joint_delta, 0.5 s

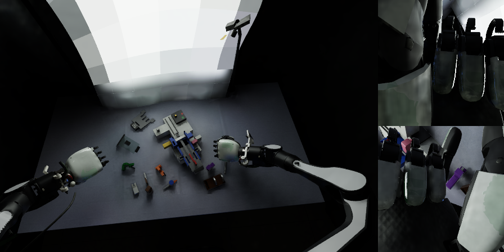R joints -49 -60 75 -56 43 -63, 454 -206 47, -12 3 -99, -24 -97 0, 31, tips 51 103 66, 57 50 71, 21 75 0, 32 74 -16, 44 72 -32. L joints 74 -20 59 32 -63 42, 375 334 197, -11 -15 -98, 62 -78 5, 14, tips 37 -92 66, 39 -56 72, 15 -76 5, 30 -74 -7, 46 -73 -20. Camera 135 9 953, 45 -5 -89, -11 -99 0

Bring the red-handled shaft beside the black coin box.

R475417619499543510501t500500500i500500500 L500500500500500500506t500501500i500499500m500500500
